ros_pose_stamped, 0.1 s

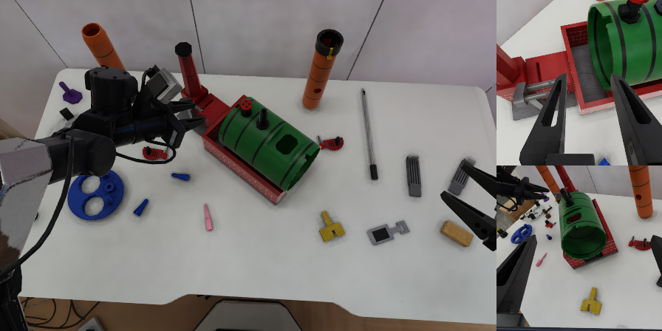R 316 -301 280, 71 70 -9, 61 -67 -41, 97. L 490 131 177, 55 -67 -50, -77 -63 0, 38. Camera 146 11 729, 39 1 -92, 4 -100 0
right_pose: {position: {x: 0.3163, y: -0.3005, z: 0.2797}, orientation: {x: -0.728, y: -0.131, z: -0.554, w: 0.382}}
right_gripper: {position: 0.0970}
left_pose: {position: {x: 0.4898, y: 0.1311, z: 0.1770}, orientation: {x: 0.783, y: -0.373, z: 0.451, w: 0.212}}
left_gripper: {position: 0.0383}

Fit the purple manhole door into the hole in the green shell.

right_pose: {position: {x: 0.3162, y: -0.3005, z: 0.2796}, orientation: {x: -0.728, y: -0.130, z: -0.554, w: 0.382}}
right_gripper: {position: 0.0971}
left_pose: {position: {x: 0.4960, y: 0.1593, z: 0.1699}, orientation: {x: 0.804, y: -0.334, z: 0.456, w: 0.188}}
left_gripper: {position: 0.0386}
